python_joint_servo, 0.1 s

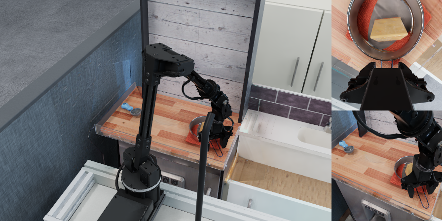R joints -25 12 37 5 40 -67, 244 -107 29, 1 0 -100, 62 -79 1, 40. Camera -516 -294 767, 72 32 -62, 40 -92 -1
arm.servo_j([-0.430, 0.203, 0.641, 0.093, 0.704, -1.168])
arm.gripper.move(0.040)

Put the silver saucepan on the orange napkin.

arm.servo_j([-0.433, 0.115, 0.611, 0.083, 0.817, -1.160])
arm.gripper.move(0.041)
